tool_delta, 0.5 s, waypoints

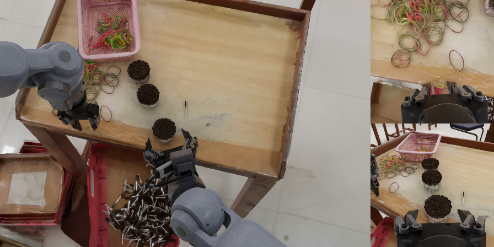R -47 965 381, -22 59 78, 96 0 28, 81. L -243 991 410, -1 100 1, 100 1 2, 34. Camera 1193, 0 92 39, 100 0 0

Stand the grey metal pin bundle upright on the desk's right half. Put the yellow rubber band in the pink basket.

R500501517500500500493 L500501503500500500501
